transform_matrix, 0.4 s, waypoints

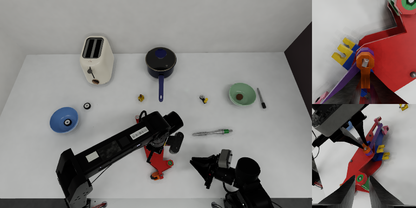R 157 -136 114, 42 86 -28, 64 -50 -58, 17. L 228 2 76, 1 0 -100, -92 40 -1, 9. Camera 56 -1 805, 44 1 -90, 0 -100 -1
right matrix: 0.643 0.640 0.421 0.157 -0.066 -0.501 0.863 -0.136 0.763 -0.583 -0.280 0.114; gripper: 0.017
left matrix: -0.399 -0.917 0.008 0.228 -0.917 0.399 0.000 0.002 -0.003 -0.008 -1.000 0.076; gripper: 0.009

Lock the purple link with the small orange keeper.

right matrix: 0.643 0.640 0.421 0.157 -0.067 -0.500 0.863 -0.136 0.763 -0.584 -0.279 0.114; gripper: 0.016
left matrix: 0.016 -1.000 -0.001 0.220 -1.000 -0.016 0.006 0.004 -0.006 0.001 -1.000 0.075; gripper: 0.000
